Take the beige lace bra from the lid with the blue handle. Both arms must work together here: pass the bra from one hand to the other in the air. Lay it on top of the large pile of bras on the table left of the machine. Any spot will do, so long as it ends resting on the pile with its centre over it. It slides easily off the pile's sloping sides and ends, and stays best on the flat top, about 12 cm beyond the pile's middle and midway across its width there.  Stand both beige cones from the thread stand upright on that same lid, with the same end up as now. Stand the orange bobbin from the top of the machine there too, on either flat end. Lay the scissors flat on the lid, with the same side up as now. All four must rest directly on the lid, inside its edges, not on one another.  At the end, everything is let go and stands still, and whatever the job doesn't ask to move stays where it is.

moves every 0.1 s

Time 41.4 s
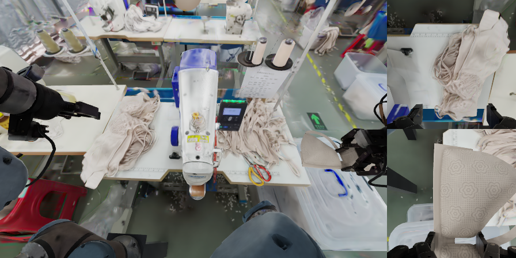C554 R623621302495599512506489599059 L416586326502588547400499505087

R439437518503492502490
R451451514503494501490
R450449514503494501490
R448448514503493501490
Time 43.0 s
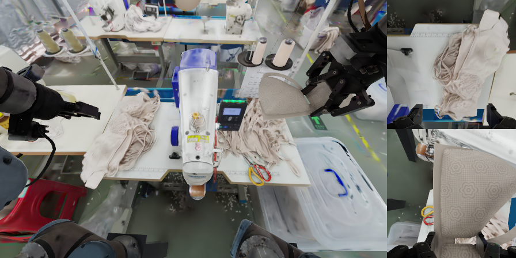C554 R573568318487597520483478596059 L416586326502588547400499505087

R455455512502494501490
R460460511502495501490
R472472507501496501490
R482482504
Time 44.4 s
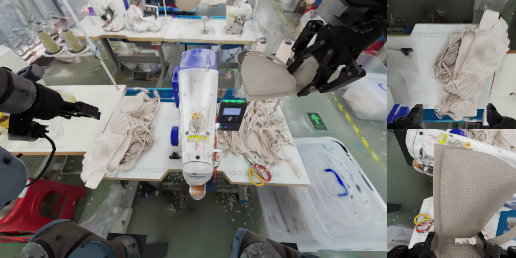C554 R560556323484597521476476594059 L416586326502588547400499505087

R445490595511476502490
R412492624515467503490
R421495604512472503490
R390502615514467504490
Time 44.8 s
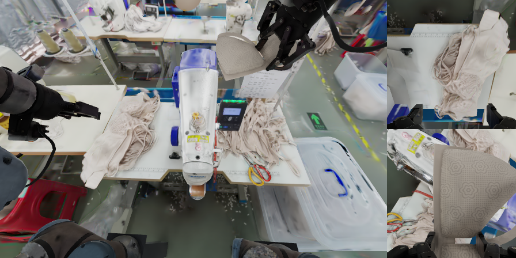C554 R545554348477594526457466584059 L416586326502588547400499505087

R413504583510475503490
R380512592513470505490
R405511567510477504490
R369520573512471505490
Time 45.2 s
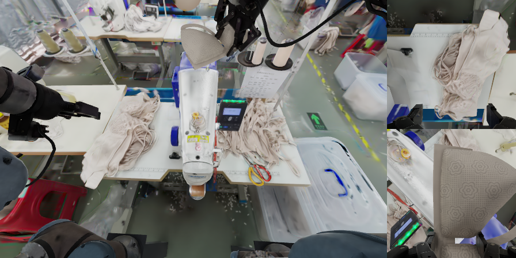C554 R520556368468590528441457569059 L416586326502588547400499505087

R397517553509478504490
R367525554511473505490
R397520538508480504490
R377527534509477505490
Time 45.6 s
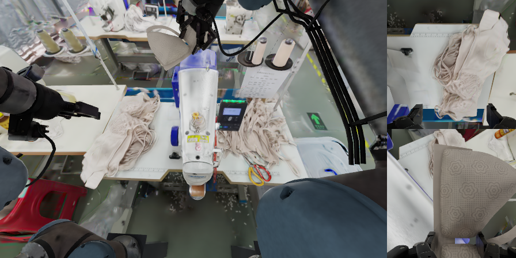C554 R492561381459587528431450552059 L416586326502588547400499505087

R375529526508477505490
R401524518507482504490
R418521512505485503490
R448513506504491502490
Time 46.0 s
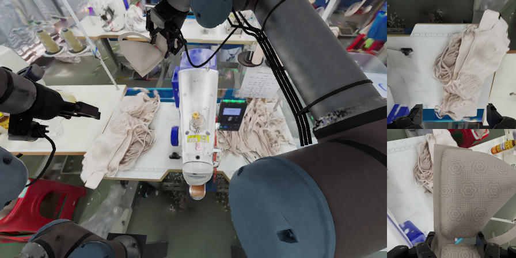C554 R467567386451584525425445538059 L416586326502588547400499505087

R469508504502494501490
R483504502502497501490
R492502502
R496501501
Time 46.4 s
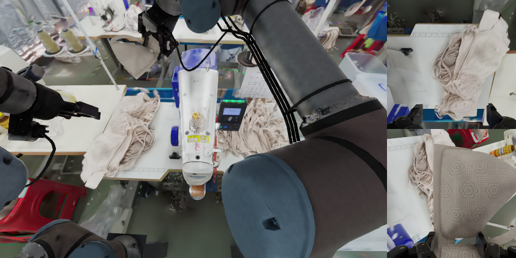C554 R461568387450583525425444534059 L416586326502588547400499505087

R498501501
R499502501
hold
hold
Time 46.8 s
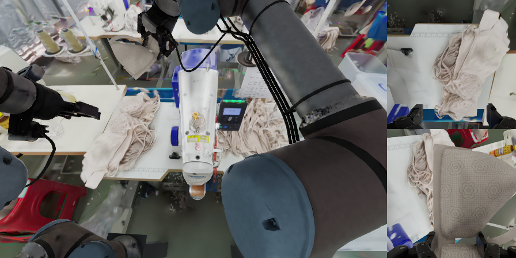C554 R461569387449582525425443533059 L416586326502588547400499505087

hold
L501500501
L503500505502499498500
L506499510504498497500
L510498517506497494500
L514498524508496491500
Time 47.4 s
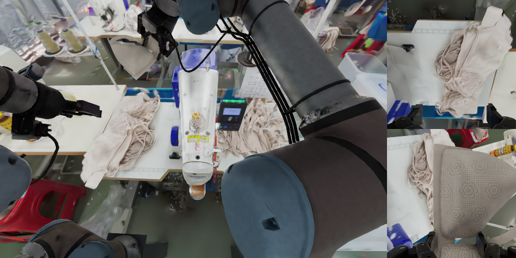C554 R461569387449582525425443533059 L417586328503587549400501504087

L518496530510494489500
L521495535513493486500
L524493539515492484500
L526491541517492482500
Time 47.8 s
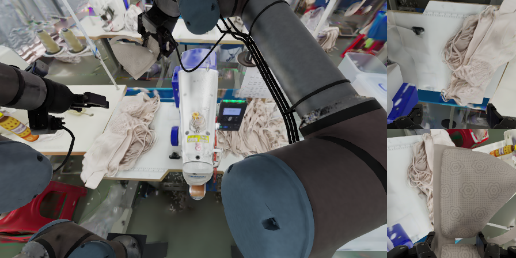C554 R461569387449583525425444534059 L422585336509581558401512499087

L528488542518492479500
L529486541519492478500
L529483539519493476500
L528481536520493475500
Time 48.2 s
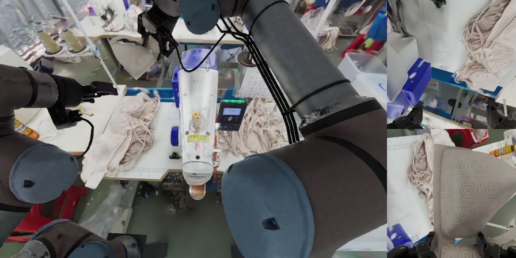C554 R461569387449583525425444534059 L428581346518568571405530496087

L527479532520494474500
L525478527521495473500
L522477522521496472500
L520476516520497472500
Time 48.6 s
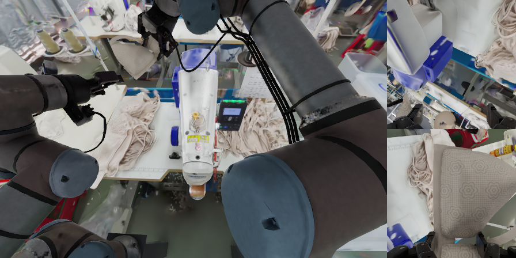C554 R461569387449583525425444534059 L435576354528550582414550499087

L518476510520498472500
L515476504519499473500
L513476499518500474500
L511477494517501476500
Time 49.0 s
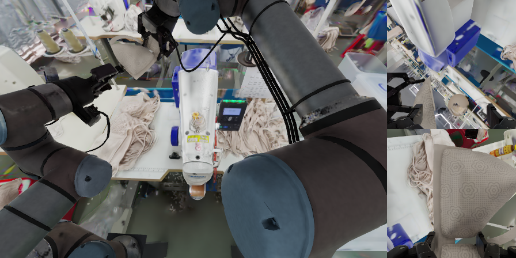C554 R461569387449583525425444534059 L439570356535528589427568507087

L509479490516501478500
L507481487515502480500
L505483485513502482500
L504485485512503484500
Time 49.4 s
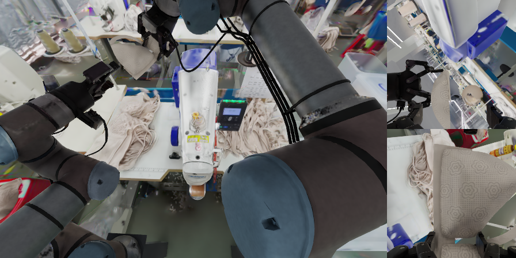C554 R461569387449583525425444534059 L440565353540510591440578518087

L503488486510503486500
L502491488508503489500
L501494491505502492500
L500496494503501495500
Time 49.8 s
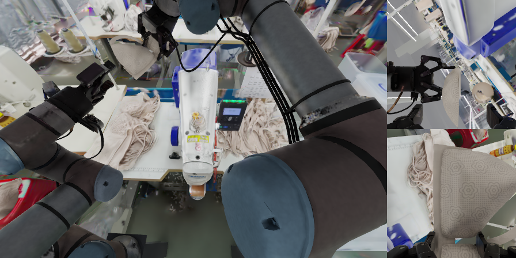C554 R461569387449583525425444534059 L441562350542499591448582525087

L500498496502501497500
L500499498
hold
hold
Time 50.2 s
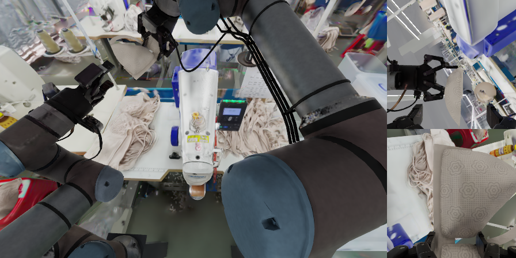C554 R461569387449583525425444534059 L441562349543497590450583526087

hold
L505499511
L517497537
L529497562
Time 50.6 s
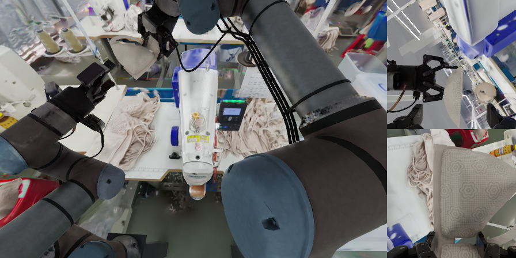C554 R461569387449583525425444534059 L442562352543497590450583526087

L533498569
L527499556
L518500537
L510500521
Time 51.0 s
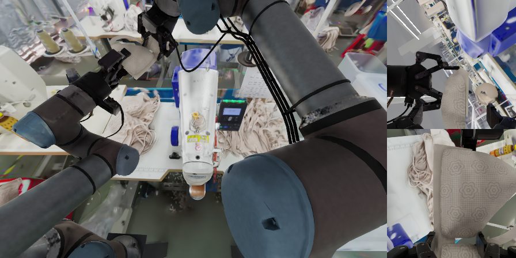C554 R461569387449583525425444534059 L449562366543497590450583526087

L505499510
L503499505
L502499502
L501499501
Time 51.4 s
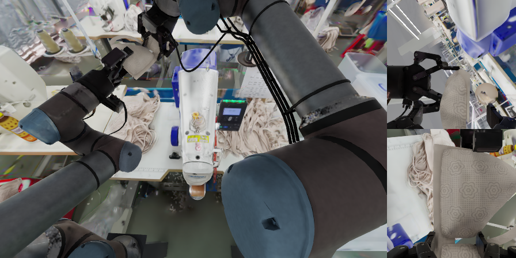C554 R461569387449583525425444534059 L449562368543497590450583526087

hold
hold
hold
L500500499500500500460
L500500499500500500460
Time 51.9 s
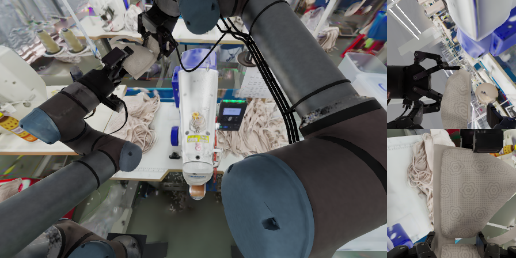C554 R461569387449583525425444534059 L450562368543497590450583526087

L500499499500500500460
hold
L500500500499500500460
L500500500499500500460
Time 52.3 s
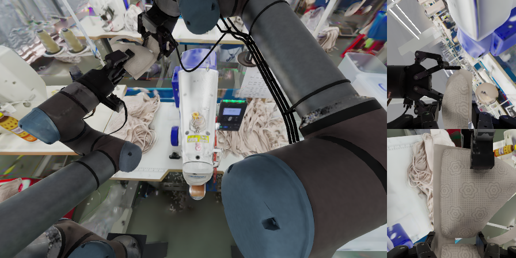C554 R461569387449583525425444534059 L450561368543497590450583526047

L500500500500500500460
L500499500500500500460
L500499500500500500466
L500499500500500500479
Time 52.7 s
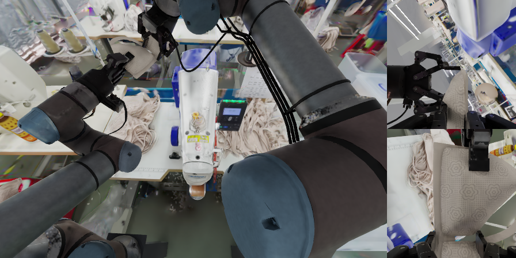C554 R461569387449583525425444534059 L450561368543498590450583526021

L500499501500500500479
L500499501500500500479
R500500499499500500529
R500500499499500500529
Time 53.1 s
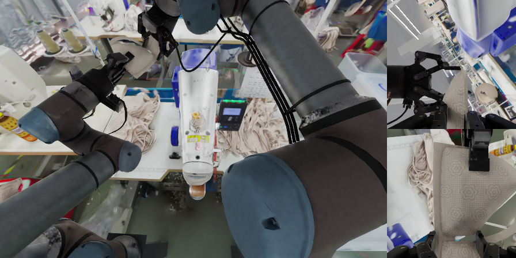C554 R461569387449582525425444534059 L450561368543498590450583526021

R500500499499500500529
R499500499500500500529
R504492497500500500527
R509483496500500500512
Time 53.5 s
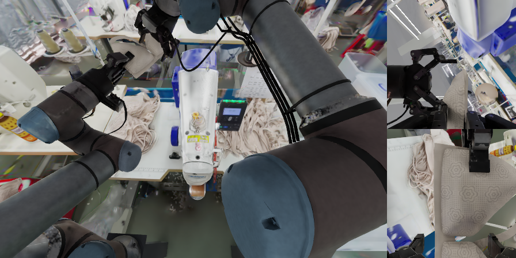C554 R461569386449583525425444534088 L450561368543498590450583526021

R516472492
R522461489
R523460488
R523461488
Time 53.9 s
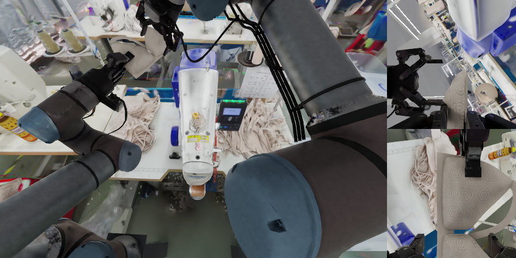C554 R465561384450583524425444534088 L450561368543498590450583526021

R517471491
R512480494
R507488497
R504493498
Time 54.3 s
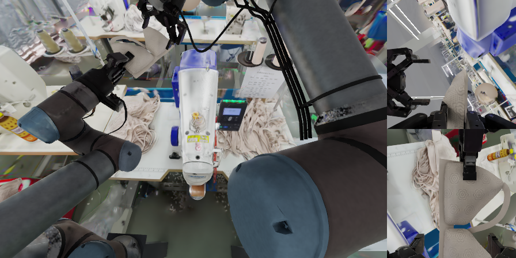C554 R469556383449583524425444534088 L450561368543498590450583526021

R502496499
hold
hold
R499502501
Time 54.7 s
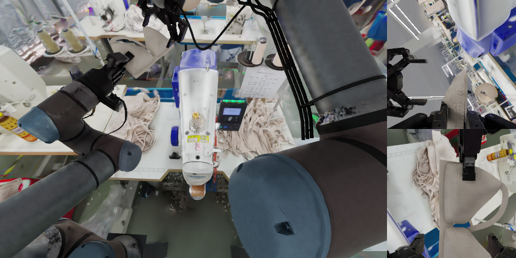C554 R469554382449583525425444534088 L450561368543498590450583526021

R499502501
R499502501
R499502501
R499503500
R499502500
hold
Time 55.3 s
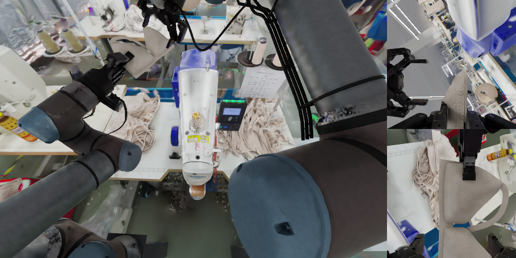C554 R469555382449583525425444534088 L450561368543498590450583526021

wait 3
L497507503499499499490
L489525512496497495490
L475553524491493488490
L457586535485489481490
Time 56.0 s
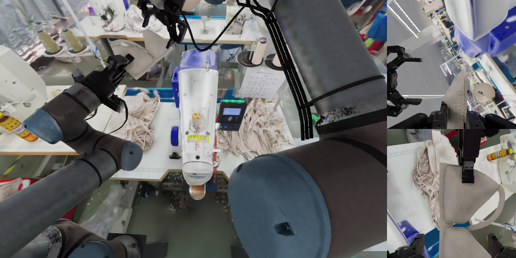C554 R469555382449583525425444534088 L447566371541499591453585522021

L438616539481485474490
L446599531484487478490
L433615524482485473490
L422626514481482469490
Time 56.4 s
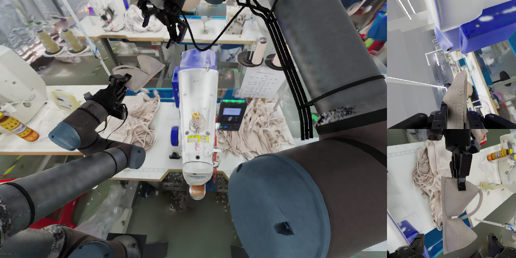C554 R469555382449583525425444534088 L433591379530505595470595505021

L436603508485485475490
L426612497484483471490
L423613486485482470490
L438589486488485476490
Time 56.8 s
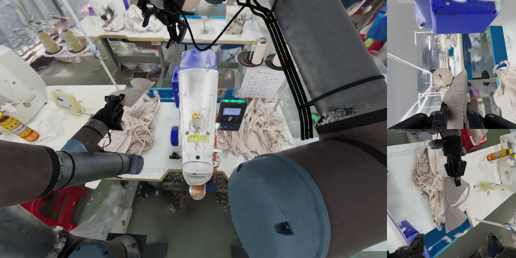C554 R469555382449583525425444534088 L416618380519512598493599489020

L438588478489485475490
L445577475490486478490
L455563477492488481490
L469545482495491487490
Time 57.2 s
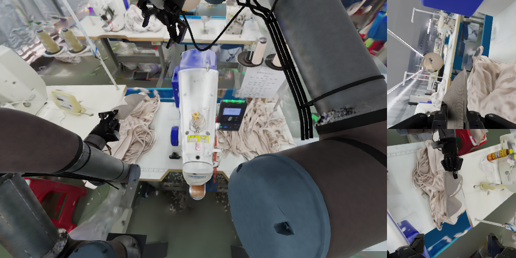C554 R469555382449583525425444534088 L403637375510517598513597482020

L481528488497495492490
L490515493498497496490
L494509496
L497505498
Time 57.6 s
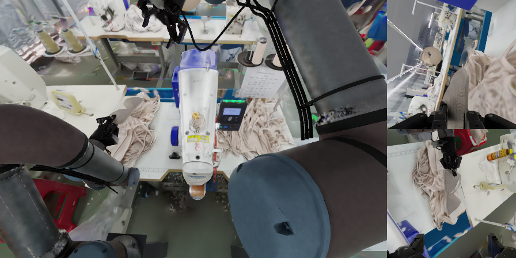C554 R469555382449583525425444534088 L399641372507518598519596481020

L498503499
L499502499
hold
hold
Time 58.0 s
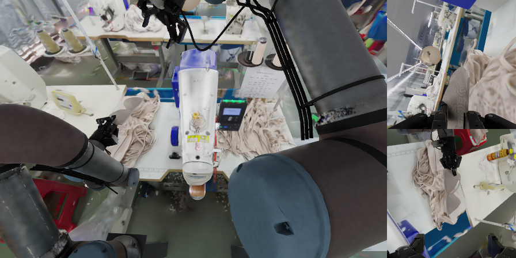C554 R469555382449583525425444534088 L399642372507519598519596480020

L501500500500500500524
L501500500500500500524
L500498495500500500524
L500497489500500500524
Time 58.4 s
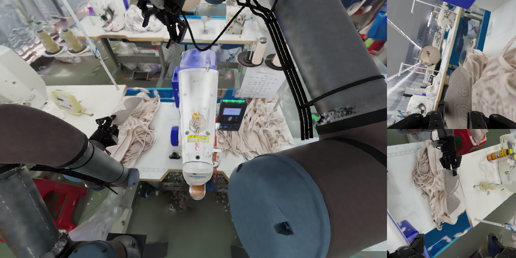C554 R469555382449583525425444534088 L399642372507519598519596480036

L499496483501500500515
L499494482
L499493480
L498492479
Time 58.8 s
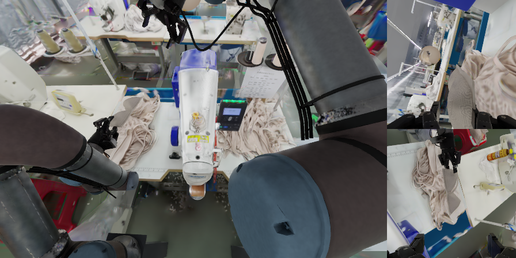C554 R469555382449583525425444534088 L399642368507519598519596480044

L498492478
L498491477
L498491476
L498491476
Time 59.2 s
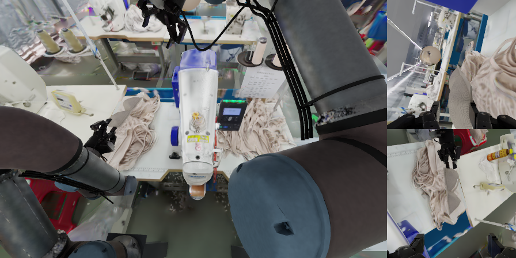C554 R469555382449583525425444534088 L398640362507519598520596480044

L499470479
L499450482
L499436487
L499429490
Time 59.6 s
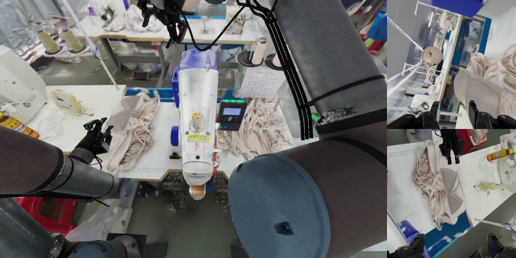C554 R469555382449583525425444534088 L398631358507519598520596480044

L500435492
L500442494
L500458496
L500472498
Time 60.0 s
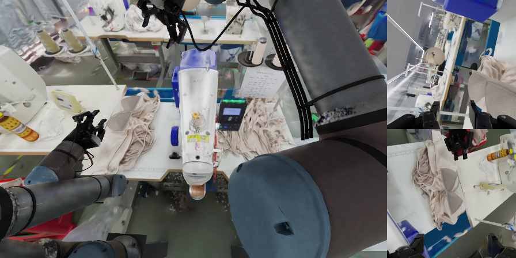C554 R469555382449583525425444534088 L398618356507519598520596480044

L500483499
L500490500
L500495500
hold
